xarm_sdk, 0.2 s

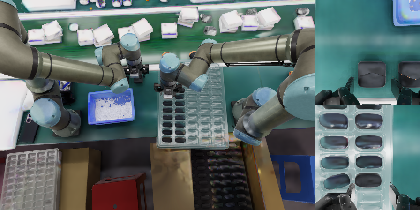R 117 -63 66, 0 0 -100, 10 100 0, 60. L 252 96 24, -1 1 -100, 0 100 1, 67. Camera -270 -2 1022, 32 0 -95, -6 -100 -1
right.set_servo_cartesian([116.6, -63.0, 66.2, 179.8, 0.0, 174.5])
right.set_gripper_position(585)
left.set_servo_cartesian([252.1, 96.2, 24.3, 179.7, -0.4, 179.8])
left.set_gripper_position(653)

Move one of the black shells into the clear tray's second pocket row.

right.set_servo_cartesian([114.5, -64.8, 65.5, 179.7, 0.1, 174.6])
right.set_gripper_position(588)
left.set_servo_cartesian([253.1, 97.0, 32.2, 179.7, -0.2, 179.8])
left.set_gripper_position(648)
